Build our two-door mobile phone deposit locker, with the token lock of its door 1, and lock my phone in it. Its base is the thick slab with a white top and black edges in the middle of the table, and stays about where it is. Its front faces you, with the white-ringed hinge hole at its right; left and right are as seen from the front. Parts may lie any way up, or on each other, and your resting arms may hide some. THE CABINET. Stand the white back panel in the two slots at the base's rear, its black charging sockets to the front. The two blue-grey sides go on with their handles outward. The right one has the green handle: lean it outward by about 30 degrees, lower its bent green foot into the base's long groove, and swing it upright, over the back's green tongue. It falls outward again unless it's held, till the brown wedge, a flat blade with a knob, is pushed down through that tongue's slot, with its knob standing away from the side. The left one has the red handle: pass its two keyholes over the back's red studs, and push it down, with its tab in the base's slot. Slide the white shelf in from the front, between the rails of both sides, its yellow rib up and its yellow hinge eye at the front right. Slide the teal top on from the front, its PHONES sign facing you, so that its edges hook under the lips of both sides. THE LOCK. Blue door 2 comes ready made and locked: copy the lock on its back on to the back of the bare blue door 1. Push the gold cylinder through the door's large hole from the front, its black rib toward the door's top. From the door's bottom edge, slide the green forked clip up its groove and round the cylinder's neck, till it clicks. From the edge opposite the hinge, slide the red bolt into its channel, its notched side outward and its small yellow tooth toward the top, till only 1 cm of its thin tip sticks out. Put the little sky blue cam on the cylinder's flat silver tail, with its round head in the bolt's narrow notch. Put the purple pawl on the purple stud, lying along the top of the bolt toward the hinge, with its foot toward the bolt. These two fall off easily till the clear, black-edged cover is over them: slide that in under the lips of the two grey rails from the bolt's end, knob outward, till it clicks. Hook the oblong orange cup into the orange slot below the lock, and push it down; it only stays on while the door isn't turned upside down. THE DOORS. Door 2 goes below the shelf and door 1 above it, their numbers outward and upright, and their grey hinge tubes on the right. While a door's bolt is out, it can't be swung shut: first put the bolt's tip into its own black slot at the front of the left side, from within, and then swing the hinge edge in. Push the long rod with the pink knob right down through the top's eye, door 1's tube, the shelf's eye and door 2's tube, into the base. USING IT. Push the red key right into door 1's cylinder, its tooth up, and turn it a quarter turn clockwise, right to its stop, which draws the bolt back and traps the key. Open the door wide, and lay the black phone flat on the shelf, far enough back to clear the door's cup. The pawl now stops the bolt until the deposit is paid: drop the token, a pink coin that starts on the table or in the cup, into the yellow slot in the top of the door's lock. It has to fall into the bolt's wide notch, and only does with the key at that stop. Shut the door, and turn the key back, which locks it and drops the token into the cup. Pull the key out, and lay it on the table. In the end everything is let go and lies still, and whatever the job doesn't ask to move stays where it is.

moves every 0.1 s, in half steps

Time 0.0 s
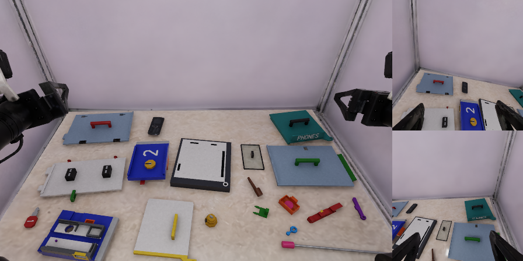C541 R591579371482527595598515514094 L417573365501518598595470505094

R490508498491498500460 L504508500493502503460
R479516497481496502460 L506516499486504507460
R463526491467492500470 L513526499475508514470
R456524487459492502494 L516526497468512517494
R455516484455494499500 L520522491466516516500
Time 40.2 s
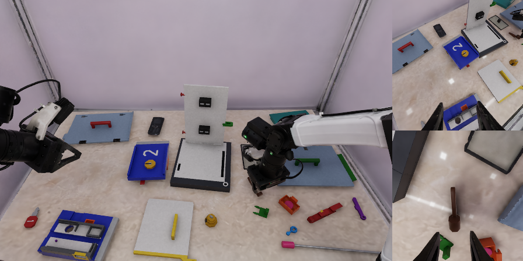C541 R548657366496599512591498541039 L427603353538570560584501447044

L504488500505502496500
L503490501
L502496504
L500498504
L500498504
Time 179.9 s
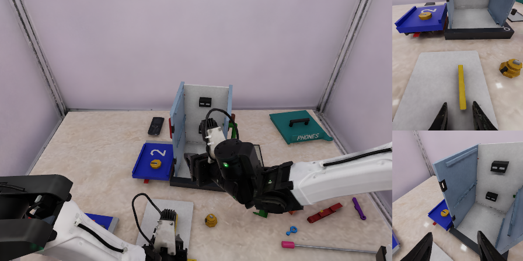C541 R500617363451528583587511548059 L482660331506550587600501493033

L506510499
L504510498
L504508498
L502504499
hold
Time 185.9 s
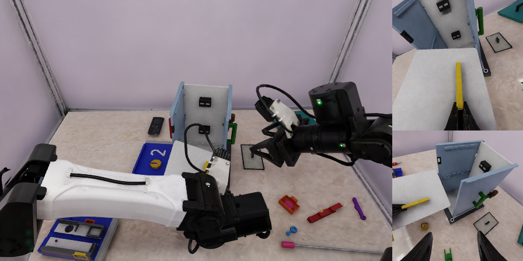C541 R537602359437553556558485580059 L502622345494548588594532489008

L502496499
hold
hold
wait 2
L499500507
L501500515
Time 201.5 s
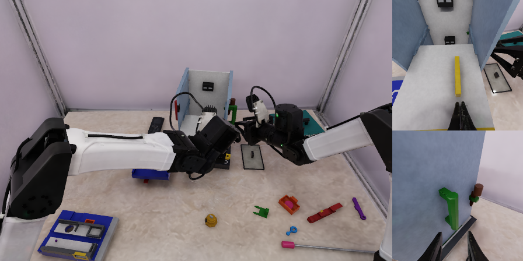C541 R536631414444525579581499558032 L507626386510551585599499488003

hold
hold
R491506509
R483508517
R483510517
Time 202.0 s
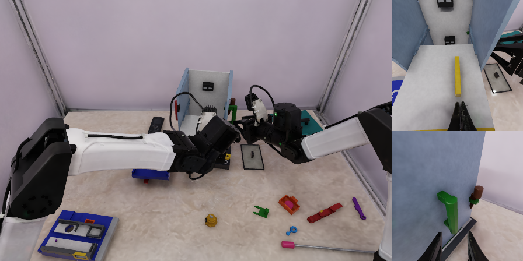C541 R535631416444524579581499558032 L507626386510551585599499488003

R485512516
R487512510
R485508511
R485510509
R485512509
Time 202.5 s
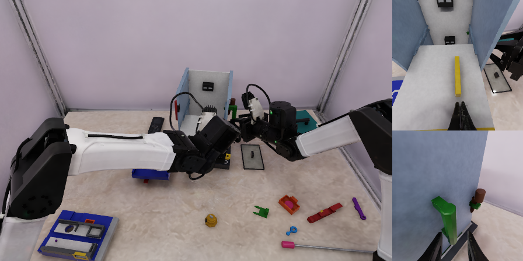C541 R533632419444524579581499558032 L507626386510551585599499488003

R485512509
R488514508
R492512502
R496510497
R496508497
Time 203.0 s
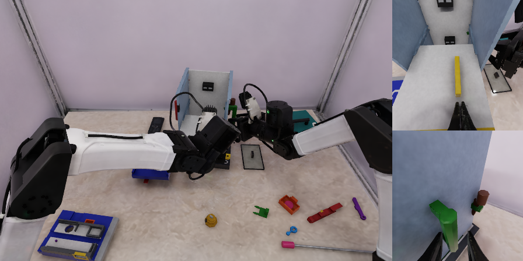C541 R531632420443524579581499559032 L507626386510551585599499488003

R496508495
R496508497
R498506496
R499504498
hold
hold
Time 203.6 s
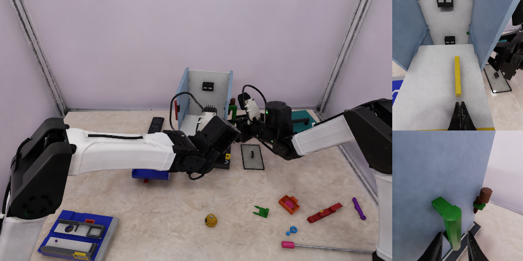C541 R531633420443526578581499559032 L507626386510551585599499488003

hold
R501498502502500499468
R500498500502500499468
R500498500502500499482
R504500503501500497484
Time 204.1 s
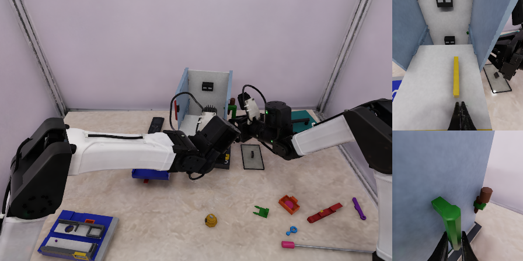C541 R531633420443526578581500559016 L507626386510551585599499488003

R503500501501500497484
R503500501501500497484
hold
R502502499502500499487
R499502498500498500487
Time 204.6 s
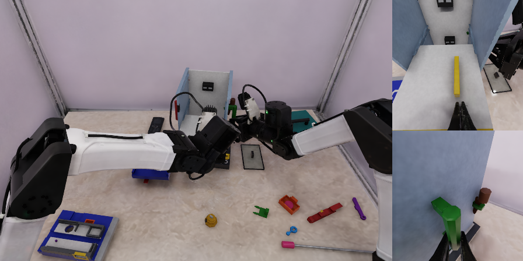C541 R531633420444525579581499559013 L507626386510551585599499489003

R499502498500498500487
L495502504
L491502509
L492502511
L492502511
L492502511
L493502508
R501502493 L496502506
R500502487 L497502504
R500502480 L501502502
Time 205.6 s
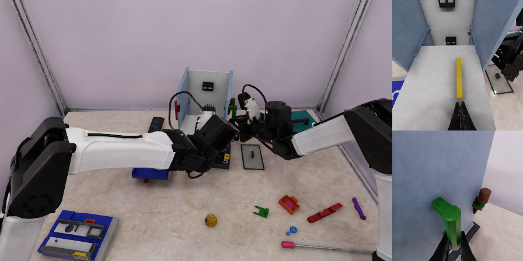C541 R531633420444525579581499559013 L506626387510551585599499489003

R500502476 L504502498
R499502470 L503502496
R499502465 L505502496
R497502460 L505504496
R497502455 L505502496
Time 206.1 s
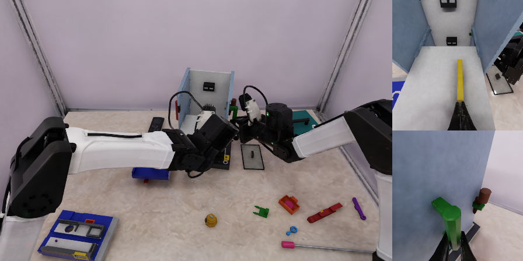C541 R532633419445524580582499557014 L506626387510551585599499489003

R494502454 L505502497
R493502452496494497490 L507502497
R490502451496492497490 L507502497
R487502449496490497490 L507502497
R487502453496490497490 L505502497
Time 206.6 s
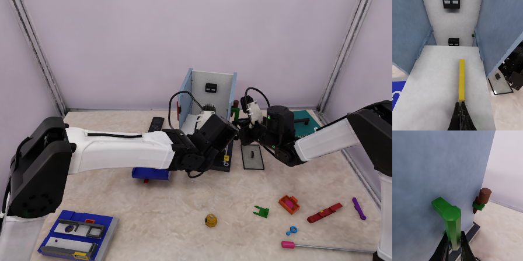C541 R533633416447524581583499555014 L506626387510551585599499489003

R484502452497490499490 L505502497
R483502449497488499490 L506502499
R482502451497488499490 L504502500
R481502454497486499490 L504502500
R479502459496486497490 L504502500
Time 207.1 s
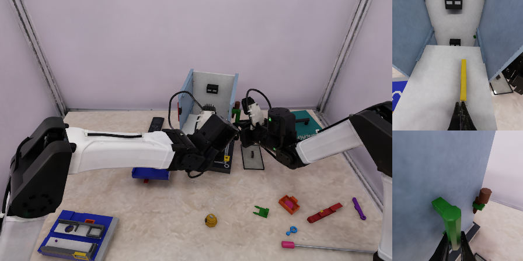C541 R533633414448524582584499554014 L506626387510551585599499489003

R479502459497486499490 L504502500
R480502461497486499490 L504502500
R479502459497486499490 L504504500
R479502464496486497490 L504508498
R477502471497486499490 L501512497
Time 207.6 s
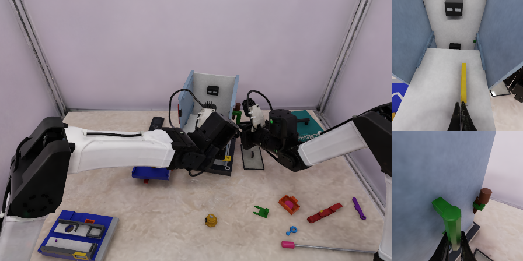C541 R533633411447525581584498555014 L507624387511550586599498489003

R477502480497488499490 L499516498
R480502485498488501490 L499514498
R481502489498490501490 L499514498
R481502489498490501490 L499510498
R481502489498490501490 L499506498
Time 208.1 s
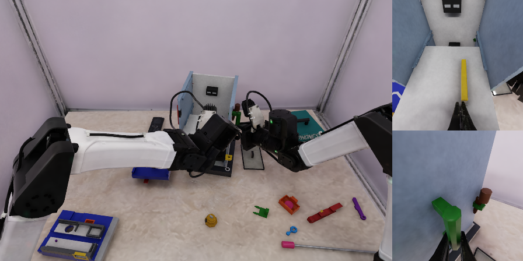C541 R533633411447525581583498555014 L507626387510551585599499489003

R484502490498490501490
R485502492498492501490
R488502493498492501490
R491502495
R492502497
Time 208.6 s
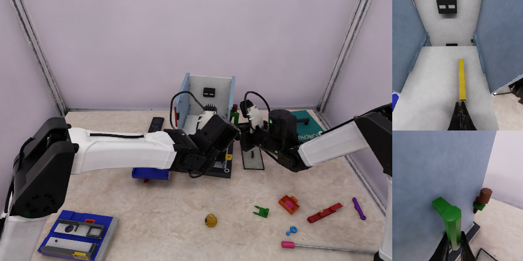C541 R531633409444526578581498559014 L507626387510551585599499489003

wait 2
R503502505
R504502505
R503502505
R503500505
R503502505
R504502505
R503502505
R504502498
R502500490 L499498498
R501502484
R501502478 L501500497
R501502473
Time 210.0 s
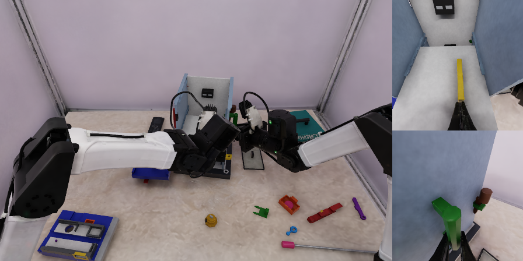C541 R530633408442526577580498560014 L507626387510551585599499488003

R503502468
R504502467 L502498499
R510502469500504500490
R513502472
R515502475500506500490 L502498499
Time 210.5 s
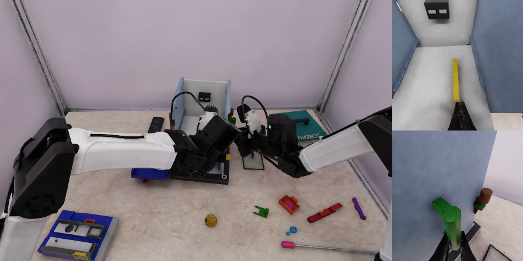C541 R528633403440526576578499562014 L507627387510552585599499488003

R518502476500508500490
R518500476500508500490 L503498501
R519500475500508500490 L503498501
R520500477500510500490 L503496501
R521500479502510499490 L504496500
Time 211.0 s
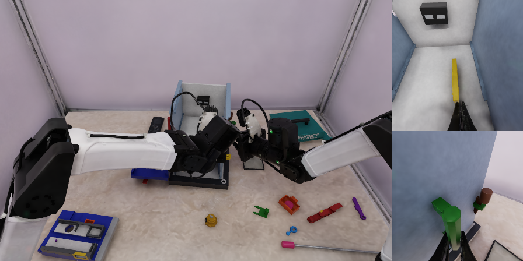C541 R527633398438526574577499564014 L507627386510551585599500489003

R522500481502510499490 L504496500
R523500487502512499490 L504498500
R523500493502512499490 L504502500
R524500500502512499490 L504502500
R525500502502512499490 L503500505
